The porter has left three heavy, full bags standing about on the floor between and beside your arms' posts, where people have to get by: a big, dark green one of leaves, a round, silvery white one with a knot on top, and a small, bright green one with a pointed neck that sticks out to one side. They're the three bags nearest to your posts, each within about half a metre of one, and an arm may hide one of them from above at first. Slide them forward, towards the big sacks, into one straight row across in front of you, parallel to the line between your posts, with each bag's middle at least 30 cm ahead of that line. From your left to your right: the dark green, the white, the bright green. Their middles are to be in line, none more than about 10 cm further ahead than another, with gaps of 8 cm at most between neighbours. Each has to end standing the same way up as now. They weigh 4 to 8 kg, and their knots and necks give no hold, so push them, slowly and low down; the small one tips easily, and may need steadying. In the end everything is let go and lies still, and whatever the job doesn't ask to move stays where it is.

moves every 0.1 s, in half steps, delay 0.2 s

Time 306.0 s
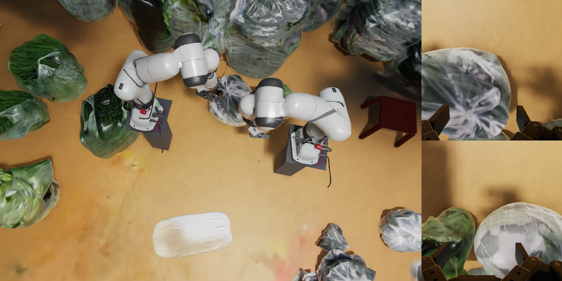C571 R580898415505592538401501511088e562735368 L502876462509598520411499545088e476720413

R490426495495498504500 L464432513496494499500e415406570
R492466494497494503500e526458515 L482460482
R494490495498492501500e512482511 L494480468
R494500500499492498500 L500492466
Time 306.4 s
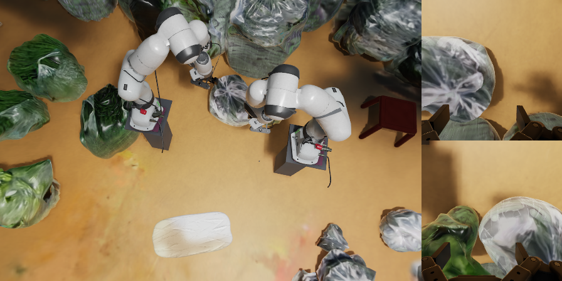C571 R579883414505594534401500516088e568721370 L495864471508598519409499541088e466707426

R490502503500492500500 L499496469
R489502504 L495496478
R489502504 L495492491
R489502504 L496492499
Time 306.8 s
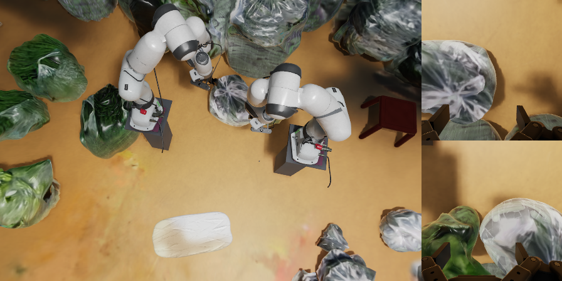C571 R580883413506594534401501513088e569719371 L496864467508598519409499542088e463705427

R490500503 L499494502
R492500502 L499496502
R494500502 L499498504
L499500504
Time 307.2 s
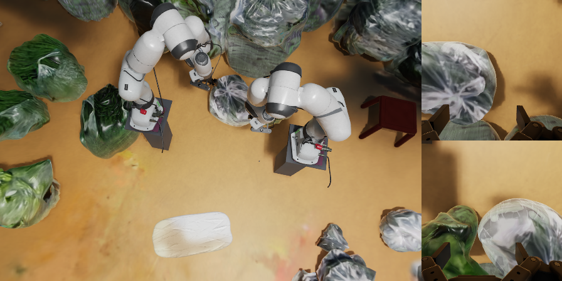C571 R579883414505594534401501512088e569719371 L496863467508598519409500541088e462703427

L499502504e503502491
Le503502491
L503502503
L509502501
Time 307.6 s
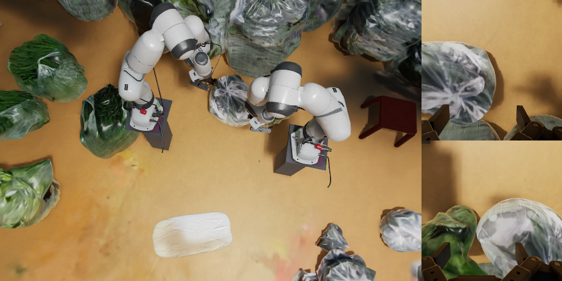C571 R578883414504594534401500512088e569719372 L494863467507598519409499541088e462703427

L510502499
L508502500
L504504499
L502504499
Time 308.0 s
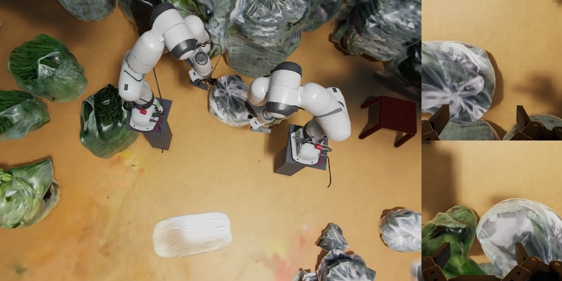C571 R578883414504594534401500512088e569719372 L495863467508598519409499541088e462703427

L500504500
L498506501
L498506501
L498506501
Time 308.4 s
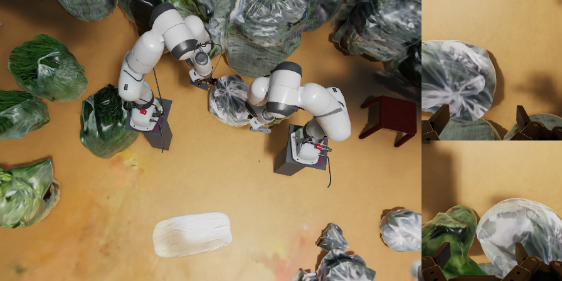C571 R578883414504594534401500512088e569719372 L496863467508598519409499541088e462703427

hold
hold
hold
hold
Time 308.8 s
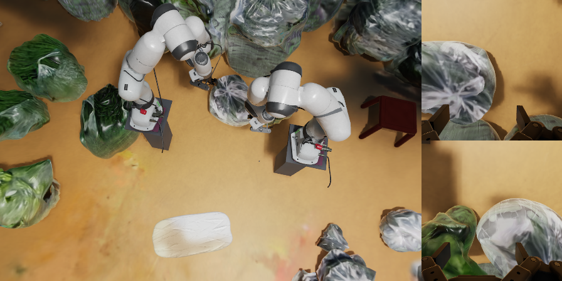C571 R578883414504594534401500512088e569719372 L495863467508598519409499541088e463704427

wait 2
L499498502499498498500e505504488
L496498514501492498500e505502494
L489500531501484498500e500502508
L478502551501472498500e494500527
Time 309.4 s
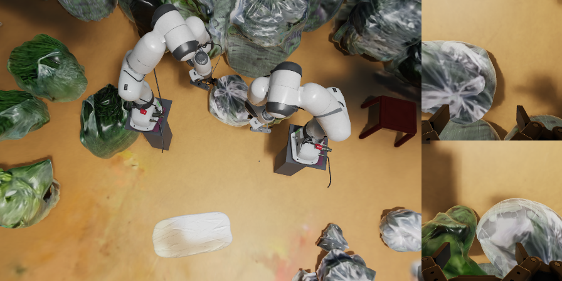C571 R578883414504594534401500512088e569719372 L496863468509598519408501540088e463705427

L459500571501462498500e487496546
L446498596501450498500e480494563
L433498617503438495500e471492576
L415496626503430495500e463492585
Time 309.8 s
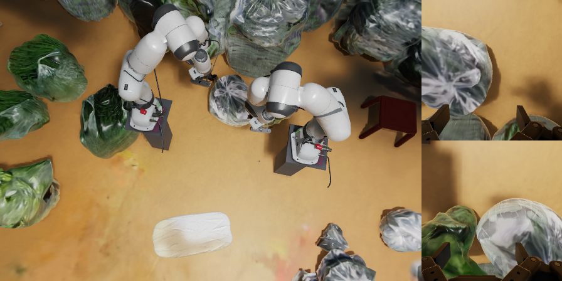C571 R578883414504594534401500512088e569719372 L493863477508597521403502524088e463705431

L401494633505422494500e454490587
L387494642505412494500e445488592
L371492644506406494500e433488594
L347492643506398492500e421486596
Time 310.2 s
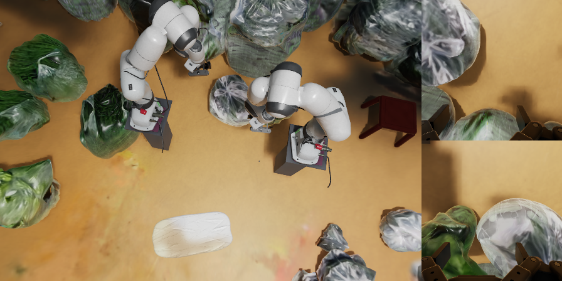C571 R578883414504594534401500512088e569719372 L479863498502597525401505486088e459705443

L322488636506392492500e409484593
L302486626508386491500e395482589
L284484608508382491500e383480582
L268484590508378491500e374478572
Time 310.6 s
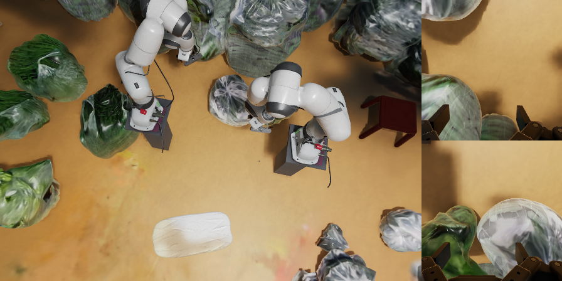C571 R578883414504594534401500512088e569719372 L454863521492596527423511438088e449706457

L254482571508376491500e366478560
L244484545508374491500e358478550
L237484516506372492500e354476536
L235484487506370492500e352476522
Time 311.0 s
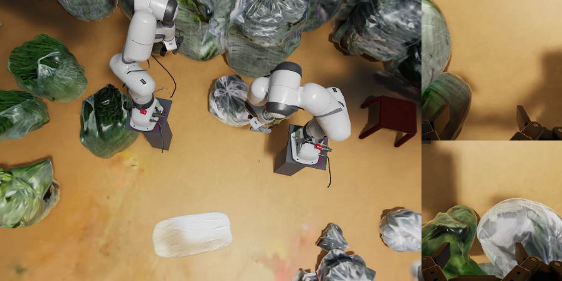C571 R578883414504594534401500512088e569719372 L416862535480595523475518405088e432705469

L239484461508370491500e352476508
L248482435508372491500e353476493
L262484412508374491500e358476479
L276484391506376492500e364478466
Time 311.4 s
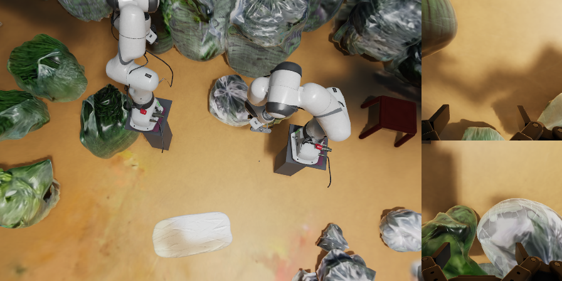C571 R578883414504594534401500512088e569719372 L373862533471595511539523411088e412704474

L296484374505380490500e371478456
L315484362505384490500e381478447
L338484355506388492500e389478440
L362486350506392492500e400478434
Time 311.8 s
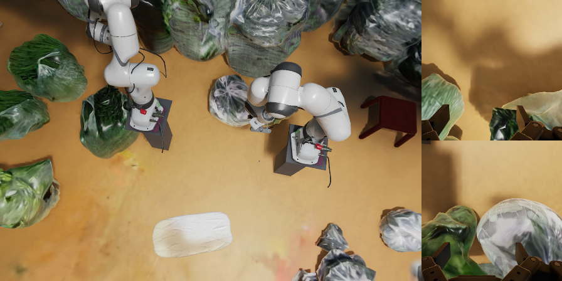C571 R578883414504594534401500512088e569719371 L336861516471596498584524452088e392703472

L383486352506398492500e412480431
L403486356506406492500e424480429
L422486363505414490500e435480430
L440486374505422490500e446482433
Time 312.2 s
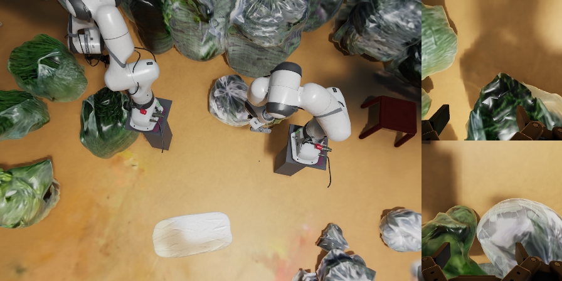C571 R578883414504594534401500513088e569719371 L312861493477596488597524503088e377702465

L457486388505430490500e457482436
L471486404504440493500e467482441
L485486423504450493500e476482449
L495486443502462493500e485484457
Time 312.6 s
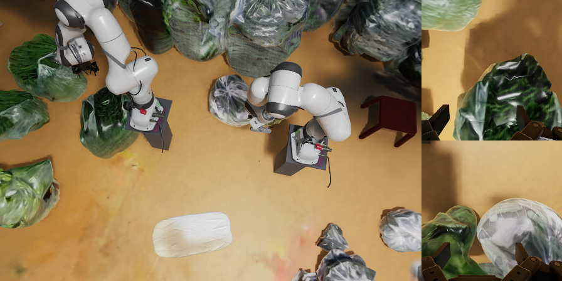C571 R578883414504594534401500513088e569719371 L301860474483597483590522538088e369702457

L506486465502472493500e494484466
L514488483502484493500e501486475
L518488497501490491500
L521488500500494492500
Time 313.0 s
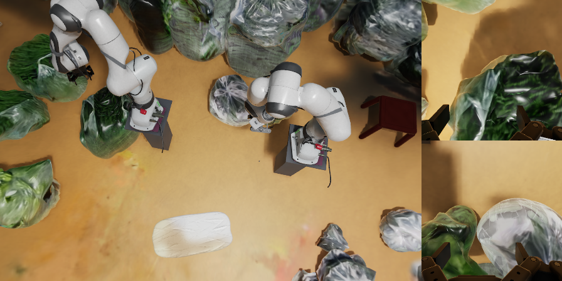C571 R578883414504594534401500513088e569719371 L297860466486597482583521552088e366701454

L519488500500496492500
L516486499500496494500
L514488498
L509490495
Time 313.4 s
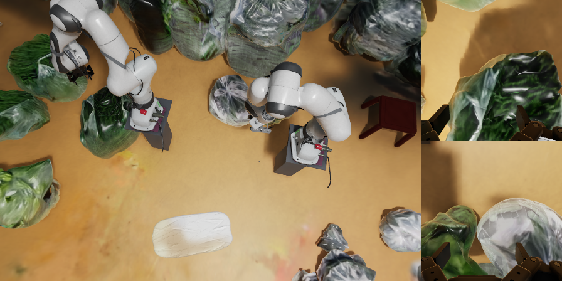C571 R578883414504594534401500513088e569719371 L299860467488598482582520554088e366701453

L506494494
L507498496
L507502496
L506502498
